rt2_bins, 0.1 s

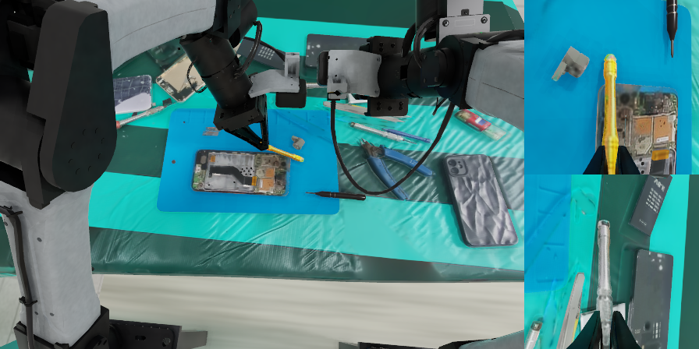R 406 -100 92, 45 47 -76, 84 6 53, 9. L 322 31 45, -35 -42 -84, -91 -6 41, 8. Camera 50 -10 566, 38 6 -92, 8 -100 -3

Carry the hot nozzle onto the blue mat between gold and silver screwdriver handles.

0 125 129 126 129 131 130 255 128 127 128 128 128 128 255
